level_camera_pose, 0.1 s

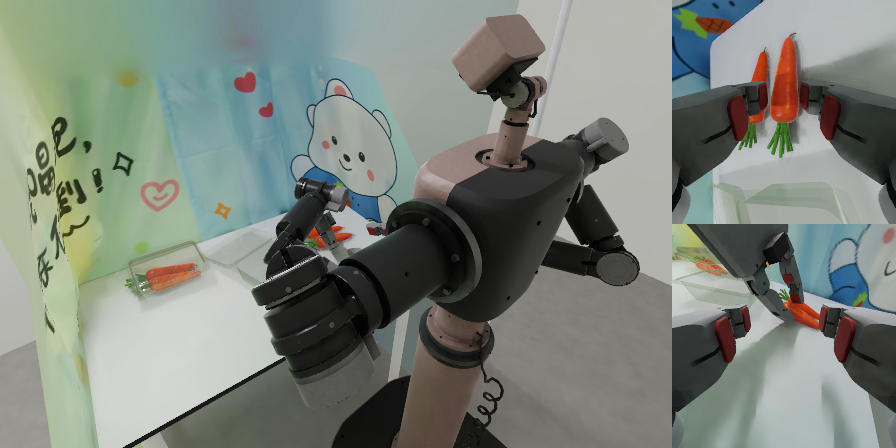R 80 694 916, -76 36 54, 52 -14 84, 106. L -27 762 1027, 13 80 59, 44 49 -76, 55. Camera 795, 0 56 83, 100 0 0
R520673479424536554552486584106 L493691507513580559544549424055

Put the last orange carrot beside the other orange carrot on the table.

L493690506513580559544549424059
